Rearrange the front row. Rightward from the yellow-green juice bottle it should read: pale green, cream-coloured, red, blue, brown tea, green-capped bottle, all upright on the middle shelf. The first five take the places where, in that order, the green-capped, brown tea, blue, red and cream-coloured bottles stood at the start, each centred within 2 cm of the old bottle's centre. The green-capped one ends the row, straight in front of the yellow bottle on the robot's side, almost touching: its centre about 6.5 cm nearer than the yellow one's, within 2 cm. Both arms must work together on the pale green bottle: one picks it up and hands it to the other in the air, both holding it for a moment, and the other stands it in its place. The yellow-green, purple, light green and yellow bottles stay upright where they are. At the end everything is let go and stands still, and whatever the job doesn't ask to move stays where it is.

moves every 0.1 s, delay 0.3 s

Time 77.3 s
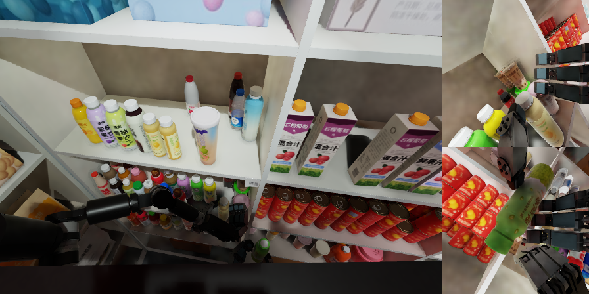C547 R544716305549510587587506450027e606628214 L507692345521505598598503479052e394631300 E500548

L498501496494497497500e498504493
L496500492489493494500e495508486
L495500490484491492500e494511479
L491500489480488489500e493513472
L486498489477485487500e490514466
L480498491475483485500e489514460
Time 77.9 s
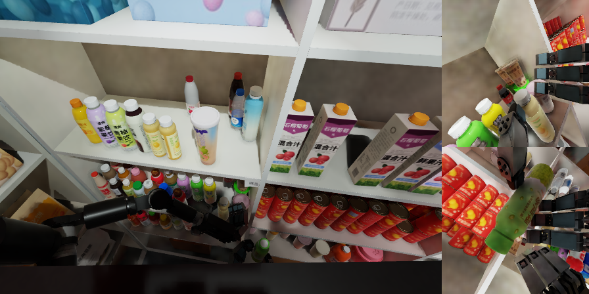C547 R544716305549510587587506450027e606628214 L505692342515515598599495486052e392633296 E500548

L472497496474480483500e488513454
L462496500474478482500e487510451
L451496504476476481500e486507447
L439497507478474481500e486503444
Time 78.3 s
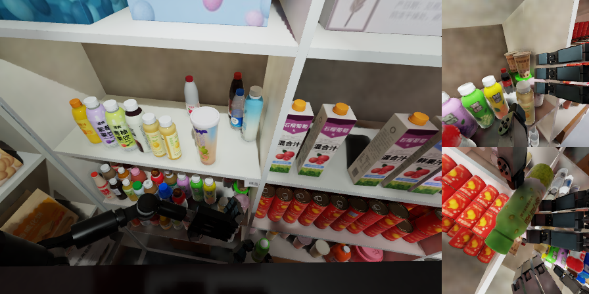C547 R544716305549510587587506450027e606628214 L498691339499546589596475514052e389639281 E500548

L428498509480473482500e486498444
L416498510484472484500e486494445
L409497505488472485500e486490445
L402494502491472487500e487486447
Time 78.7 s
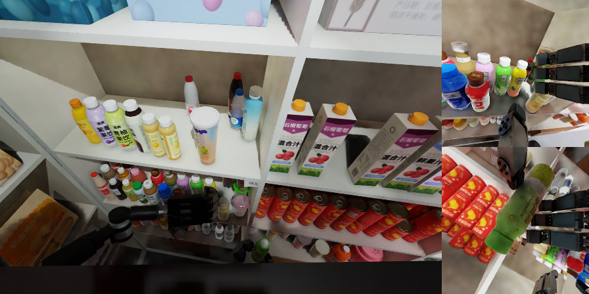C547 R544716305549510587587506450027e606628214 L476689341488575565573463558052e383641258 E500548

L399491498494473490500e489484451
L404488494497476493500e491482456
L412485491499479495500e492482462
L421483489500481497500e493483468
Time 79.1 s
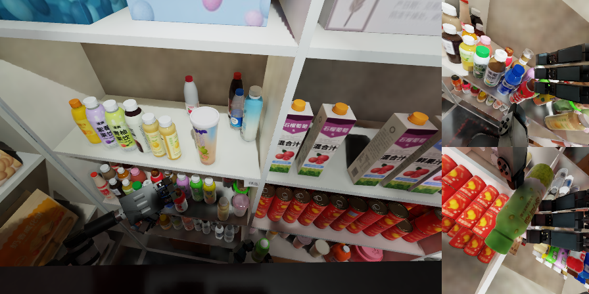C547 R544716305549510587587506450027e606628214 L436686343482588545534463586052e378636236 E500548

L435484489501485498500e495485474
L452487492502490499500e497489483
L472492495501494500500e498493490
L489497498e499497496
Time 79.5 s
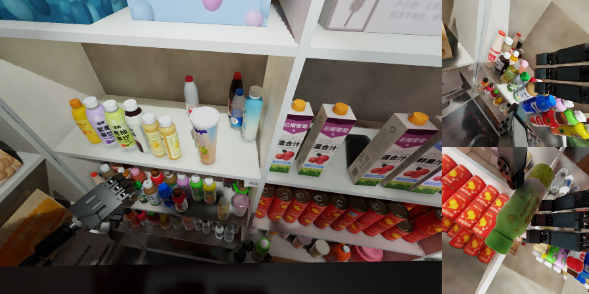C547 R544716305549510587587506450027e606628214 L401680339476590537505463593052e375629221 E500548

L496499499
L498499500
hold
L498500500
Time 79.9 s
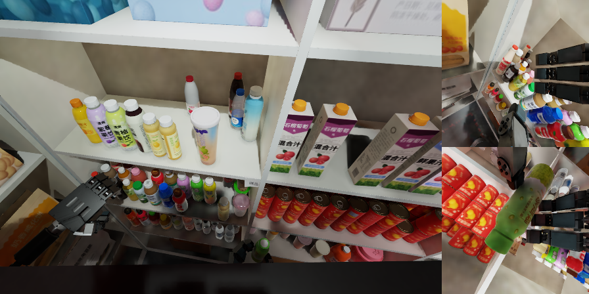C547 R544716305549510587587506450027e606628214 L392677337474589536498462592052e374627217 E500548

L498500500
hold
hold
L505505509499501498500e495504510
L520516532494505495500e483513536
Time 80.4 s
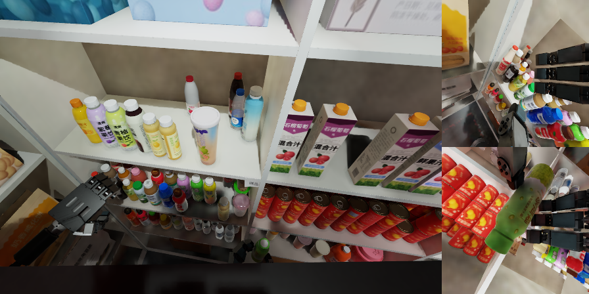C547 R544716305549510587587506450027e606628214 L391677337474589536498462592052e373627219 E500548

L533526556488509495500e471519566
L532529568485510498500e465514586
L519526568485508503500e466503590
L503519559487505507500e472493577
L494510538492502507500e482491549
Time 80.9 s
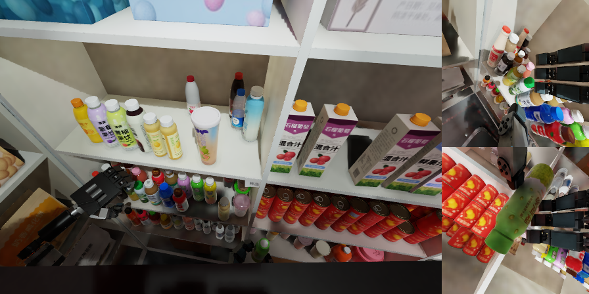C547 R544716305549510587587506450027e606628214 L401685353482595526504474597052e366631235 E500548

L495502516498500503500e492495519
L499501503
hold
hold
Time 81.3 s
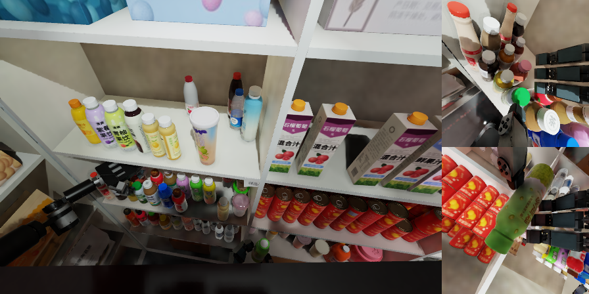C547 R544716305549510587587506450027e606628214 L402692373477597512511490599052e355630262 E500548

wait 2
L498503499
L497507499
L498506499
L498505500
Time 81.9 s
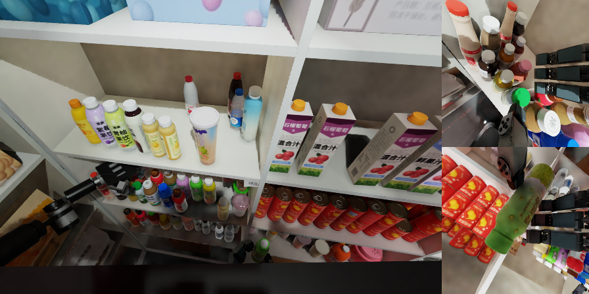C547 R544716305549510587587506450027e606628214 L402693373477597511511491599052e355630263 E500548

L498506500
L499506501
L499505501
L499505500
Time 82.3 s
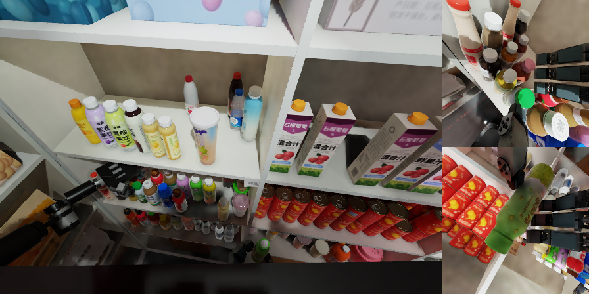C547 R544716305549510587587506450027e606628214 L401696373477597511510491599052e355631264 E500548

L499505500
L499503500
L499502501
L499502502
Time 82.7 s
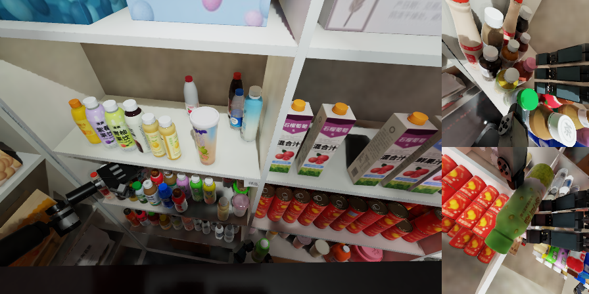C547 R544716305549510587587506450027e606628214 L400698373477597511510491599052e356631265 E500548

L500502502
L500502502
L500501501500499500460
L499500500500499500460
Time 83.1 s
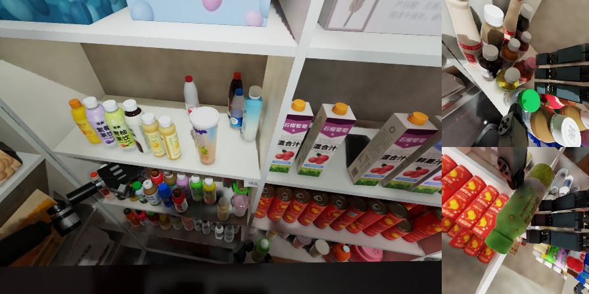C547 R544716305549510587587506450027e606628214 L400699374477597511510491599052e357631266 E500548

L499500499500500500488
L500500500500500500490
hold
hold
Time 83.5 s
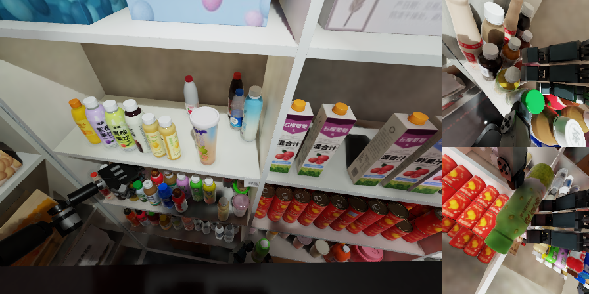C547 R544716305549510587587506450027e606628214 L400700374476597511510491599007e357632266 E500548

hold
L498495499499500500500
L497490499498500500500
L497494499
L498498500
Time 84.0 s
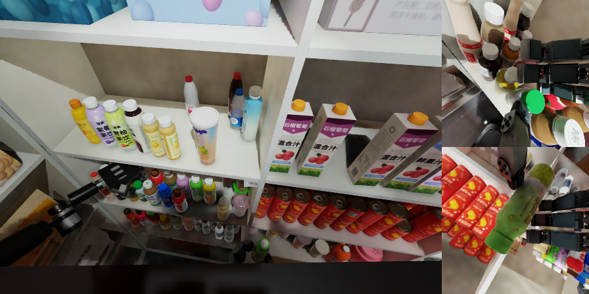C547 R544716305549510587587506450027e606628214 L400700374477597510510492599000e357631266 E500548

hold
hold
hold
L500500498e499500498
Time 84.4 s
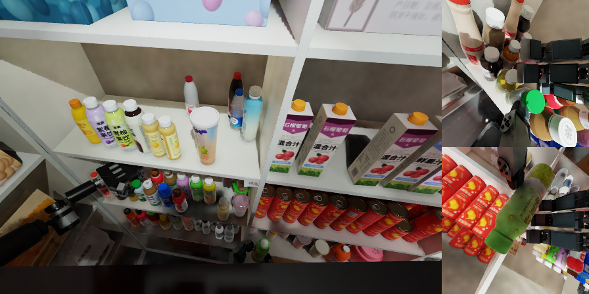C547 R544716305549510587587506450027e606628214 L400698373477597509510493599000e355630265 E500548

L500499495501498500500e498500492
L499498490502496499500e498500483
L497499484502495499500e497500476
L495500478502493499500e496498469
L493500472501492499500e495496463
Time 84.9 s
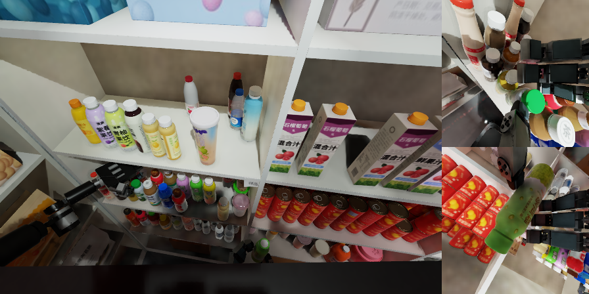C547 R544716305549510587587506450027e606628214 L399697373476597510508491599000e354630263 E500548

L491501465499491499500e495493459
L489501461498490499500e494490457
L488502456496490499500e494486457
L488503454494492500500e494483458
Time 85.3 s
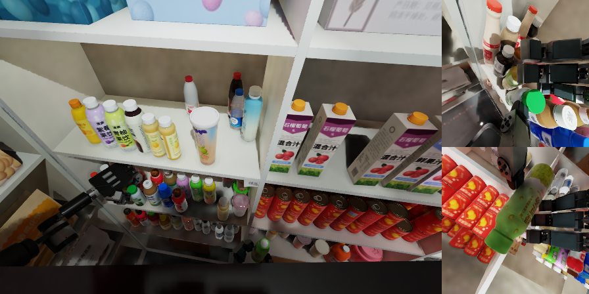C547 R544716305549510587587506450027e606628214 L397696363476596511498488599000e353629249 E500548

L488504452493493501500e494481461
L490501455493494501500e494480464
L493501458493495500500e495481469
L495500465494496500500e496483475
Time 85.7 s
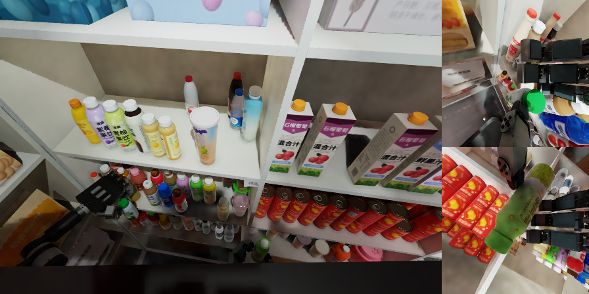C547 R544716305549510587587506450027e606628214 L392696345473596503485493599000e351623232 E500548

L497500473495497500500e497486482
L498501483497499500500e498492490
L500500493e500497496
hold
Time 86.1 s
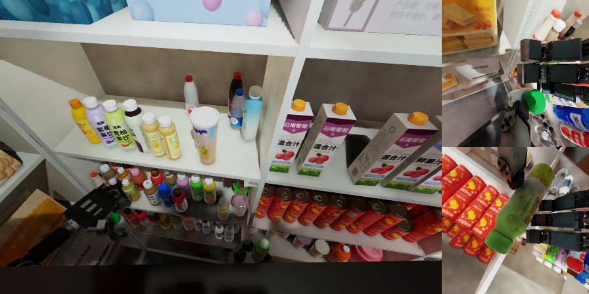C547 R544716305549510587587506450027e606628214 L390696329472596493479501598000e349616220 E500548

hold
hold
hold
L501501500e502502499
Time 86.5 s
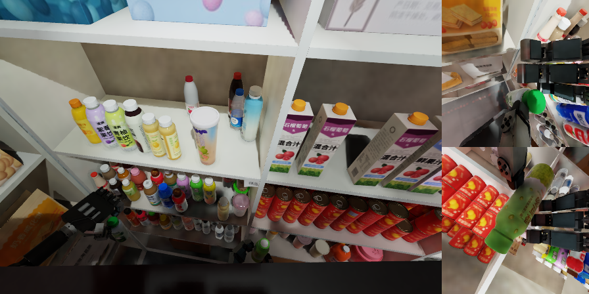C547 R544716305549510587587506450027e606628214 L390696326473596491478503598000e349614218 E500548

L506503502501499499500e506505499
L513504504503497498500e511510500
L521506505505496496500e516514500
L527507507506494495500e521517501
L533507509507493496500e526520502
L539507510507492495500e530522504
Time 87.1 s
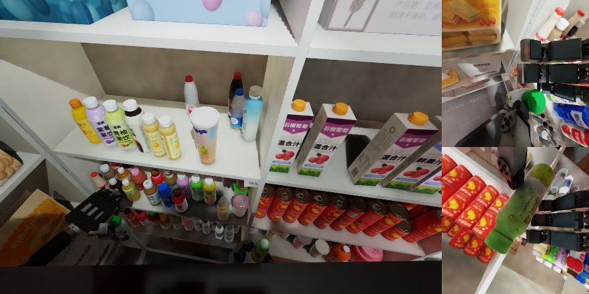C547 R544716305549510587587506450027e606628214 L393697328474596494476500597000e352617218 E500548

L542505511507490495500e534523507
L546504511506489495500e537523509
L550502511505488496500e541523512
L552499510504488497500e543521514
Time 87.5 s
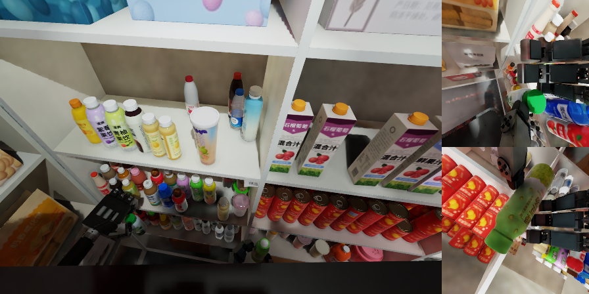C547 R544716305549510587587506450027e606628214 L407700331479598501465491593000e364625220 E500548

L556497507502489497500e545519516
L558494506500490499500e546516518
L557491504499491500500e546513519
L556487502498492500500e544509520
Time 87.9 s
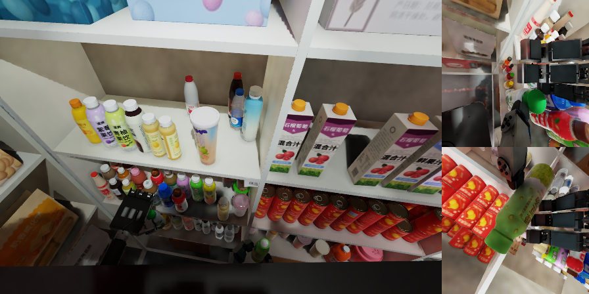C547 R544716305549510587587506450027e606628214 L428701336482598505450486585000e381634225 E500548

L554484499497493501500e542506520
L549482497497495502500e539503519
L543482497498497503500e534501518
L537482497498498502500e529499516
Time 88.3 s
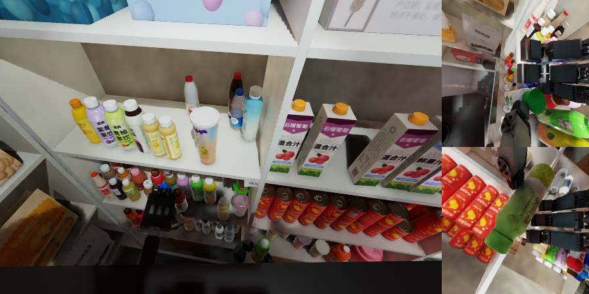C547 R544716305549510587587506450027e606628214 L451697337479598500439487578000e399639233 E500548

L531483497498499502500e524498513
L522488497498499502500e518498509
L512492499e510499505
L505496500e503500502
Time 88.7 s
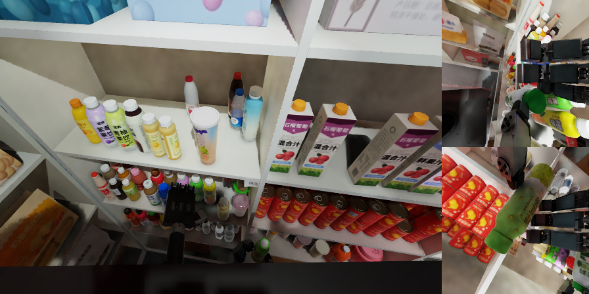C547 R544716305549510587587506450027e606628214 L468690335474597496436487576000e412640240 E500548

L502499500
hold
hold
hold
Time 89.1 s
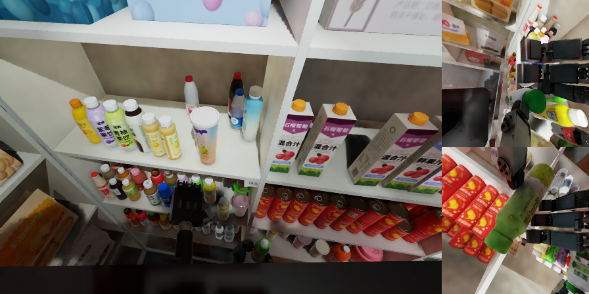C547 R544716305549510587587506450027e606628214 L473688335473596494436487576000e417639243 E500548

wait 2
L505502501500501499500e502501505
L518508503498501497500e507501517
L530515505496500494500e515500533
L533518508495500494500e519498544
L526518515496498496500e521494552
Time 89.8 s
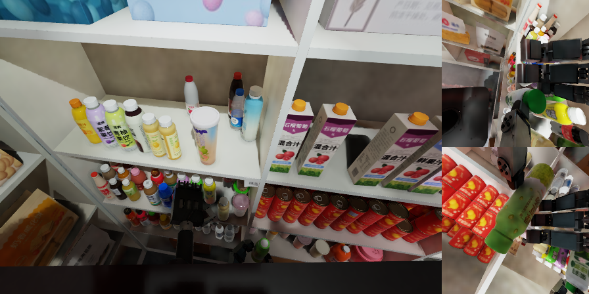C547 R544716305549510587587506450027e606628214 L475688335475596493436488576000e418639246 E500548

L514516523498495498500e523489556
L500511530500493501500e522485553
L489505532501492503500e518483546
L484500529502492503500e514484535
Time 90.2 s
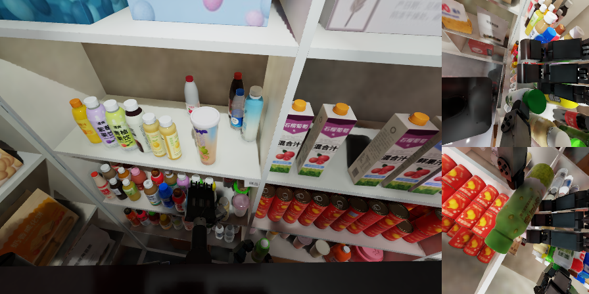C547 R544716305549510587587506450027e606628214 L487696339482598487434498575000e425638263 E500548

L488496521502494502500e509489522
L495498508e504496508
hold
hold
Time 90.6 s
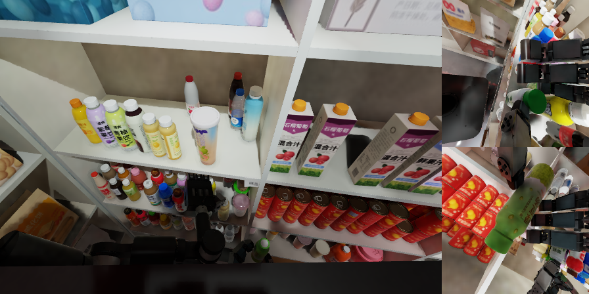C547 R544716305549510587587506450027e606628214 L482698351481597487426495567000e431632281 E500548

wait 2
L504503503500501500500
L507505506501503501500
L507505507501503501500
L503503504e505500493
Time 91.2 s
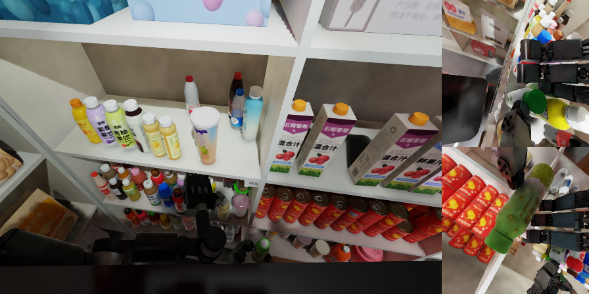C547 R544716305549510587587506450027e606628214 L482698353480597487426494567000e432631282 E500548

L502501502e503502491
L502502501
L501502501500501500540
L500501501500501500540
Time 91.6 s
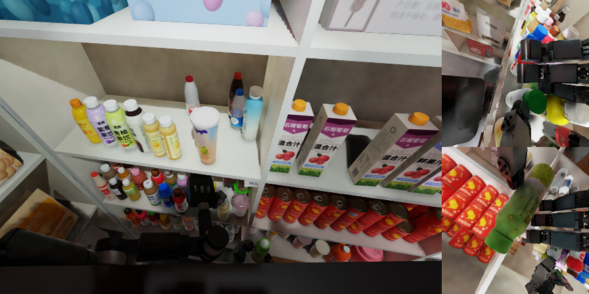C547 R544716305549510587587506450027e606628214 L484700355479597489427492568000e435630282 E500548

L500500500500500500526
L500500500500500500512
hold
hold
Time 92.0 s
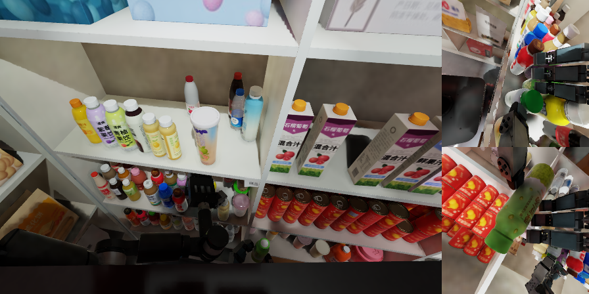C547 R544716305549510587587506450027e606628214 L484700355479597489428493569047e435630281 E500548

hold
hold
hold
L500496500500500502500
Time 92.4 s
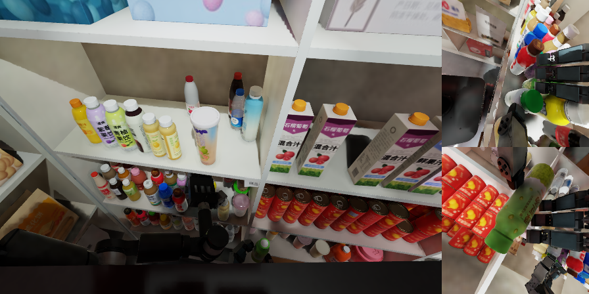C547 R544716305549510587587506450027e606628214 L484700355479597489428493569054e435630281 E500548

L500492501500500504500
L500489500
L500487498
L499487497
L499487496e492507490
L500489497e494506489
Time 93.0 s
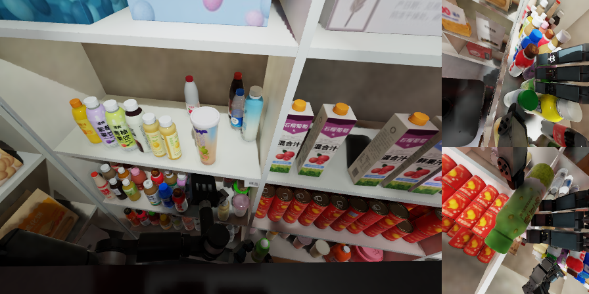C547 R544716305549510587587506450027e606628214 L485696356476596489428490569054e435630281 E500548

L500495498
hold
hold
hold
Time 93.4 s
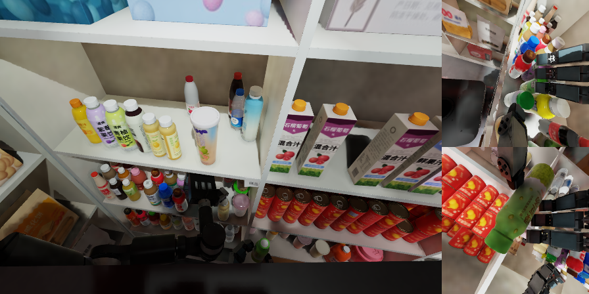C547 R544716305549510587587506450027e606628214 L485691354476596489428490569054e432632278 E500548

L498500500e498501499
L494500498499499499500e495504496
L489500495498497498500e491507492
L482499493498495497500e487509488
L475497492498494496500e482511484
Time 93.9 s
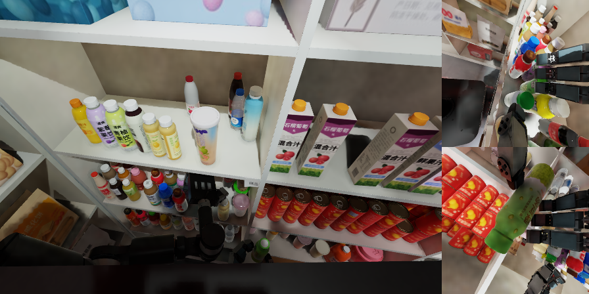C547 R544716305549510587587506450027e606628214 L484691354477597489428491569054e431633277 E500548

L467496492497492496500e479512481
L461495493497491497500e478511479
L455492493498491497500e475511478
L449490493498490497500e473510477
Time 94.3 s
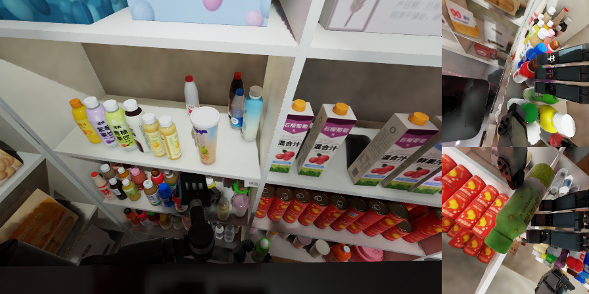C547 R544716305549510587587506450027e606628214 L476689351482597484423497564054e424637272 E500548

L446488493499490498500e474508477
L445486493499490498500e474506477
L445486493499490499500e476504479
L452485494500491499500e479503482
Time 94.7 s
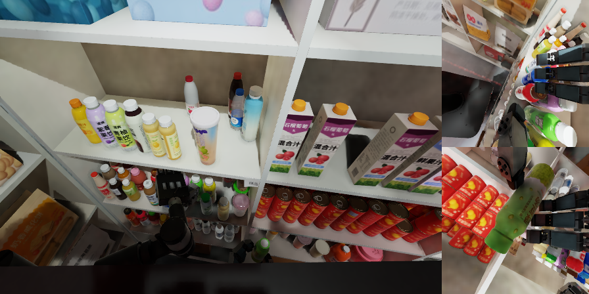C547 R544716305549510587587506450027e606628214 L456685348489597479415502552054e414641263 E500548

L459488494501493499500e482502485
L468491495501495499500e486501488
L481495496e493500493
L494498499e498500498
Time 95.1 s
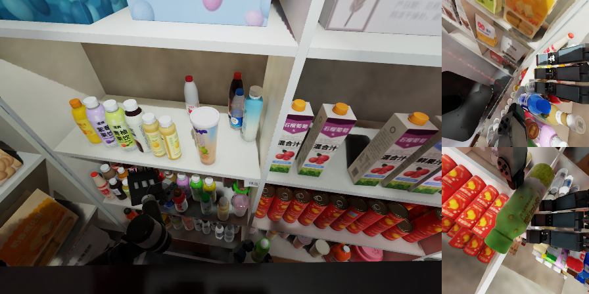C547 R544716305549510587587506450027e606628214 L434679345494597477408504540054e405643254 E500549

hold
hold
hold
hold
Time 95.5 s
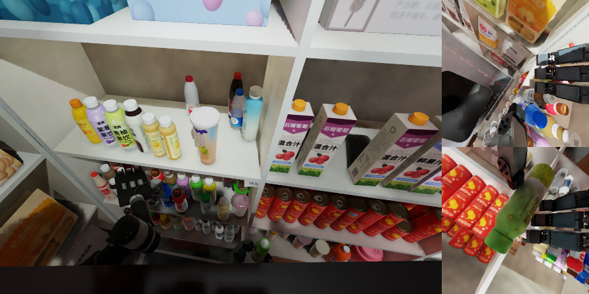C547 R544716305549510587587506450027e606628214 L427677344495597477407504536054e401643251 E500549

L499503507501503502500e494501504
L495509526503512505500e473501515
L491516544504522507500e449499528
L486519552503527508500e435493537
L482518549501527508500e434485539
L480513540499522507500e444482534
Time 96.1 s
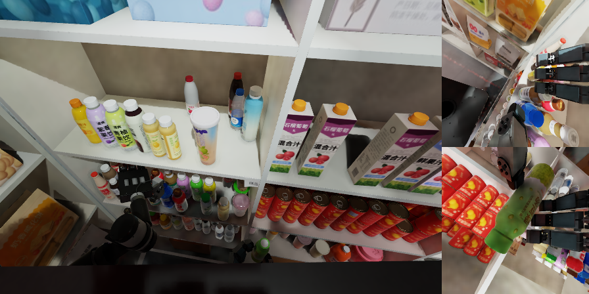C547 R544716305549510587587506450027e606628214 L426679351488597481412498548054e393642256 E500548

L484508524499513504500e465485522
L494502509500505501500e486494509
L498500502
hold
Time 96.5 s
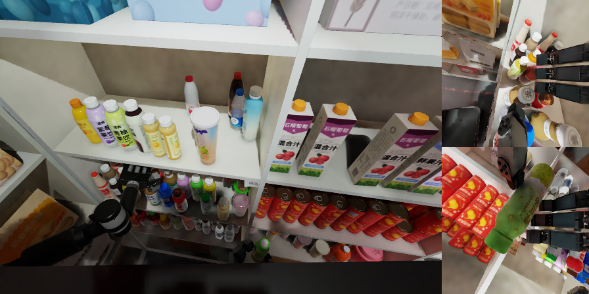C547 R544716305549510587587506450027e606628214 L418686369473596488434491575054e370638269 E500548

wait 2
L501503500
L501507499
L500505499
L499504500
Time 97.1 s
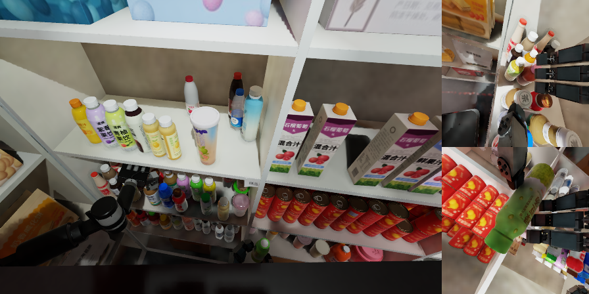C547 R544716305549510587587506450027e606628214 L417687371472596489436490576054e367636271 E500548

L499505500
L499506499
L498505499
L498505500
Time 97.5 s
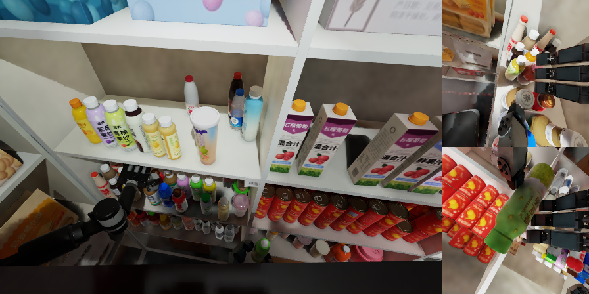C547 R544716305549510587587506450027e606628214 L417689371472596489436490576054e367637271 E500548

L499504500
L499503500
L498503501
L498503501
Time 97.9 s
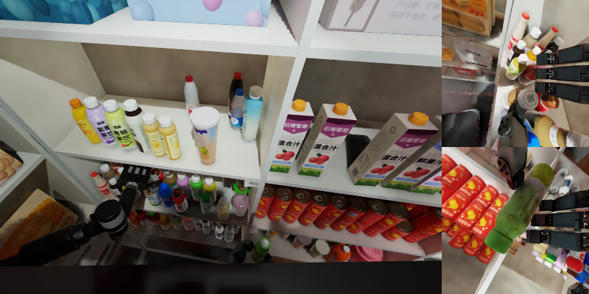C547 R544716305549510587587506450027e606628214 L417691370472596489436490577054e367637270 E500548

L499502501
L499501501500500500460
L499500501500500500460
L500500500500500500486
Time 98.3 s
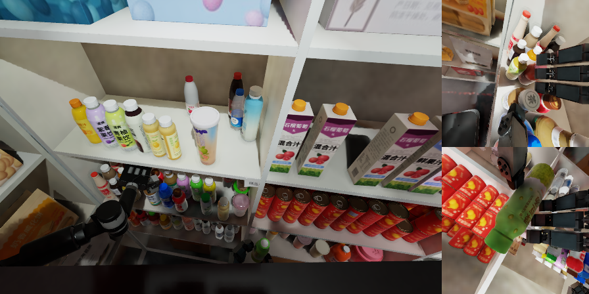C547 R544716305549510587587506450027e606628214 L416692370473596489436491577054e367637270 E500548

L500500500500500500487
hold
hold
hold
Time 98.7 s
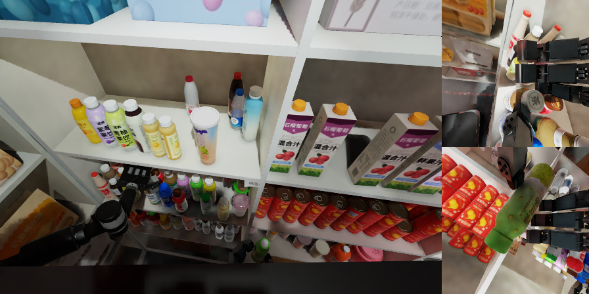C547 R544716305549510587587506450027e606628214 L416693370472595489437491577000e367637270 E500548

L499495498499500499500
L499490497
L499494498
hold
hold
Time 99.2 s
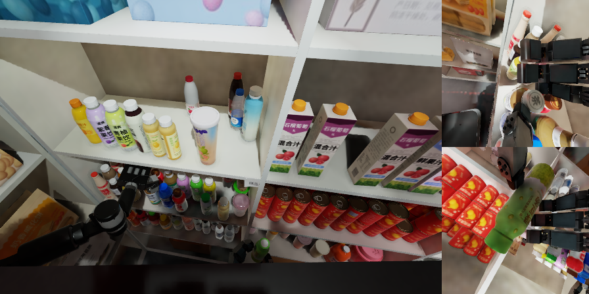C547 R544716305549510587587506450027e606628214 L416691370473596488437492577000e366636270 E500548

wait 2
L494498489500497500500e500502491
L481493465501490502500e502505467
L467489447501484503500e504506450
L469492453500486502500e503503457
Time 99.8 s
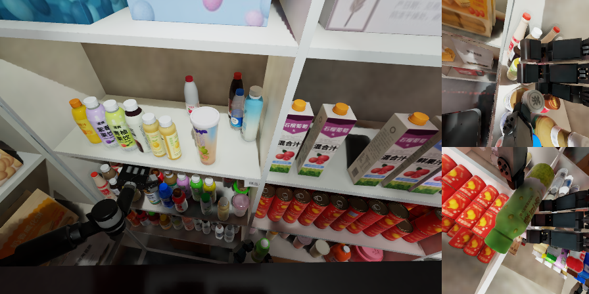C547 R544716305549510587587506450027e606628214 L416690369473596488436492576000e366636268 E500548

L485497479500493501500e502501480
L497500496
hold
hold
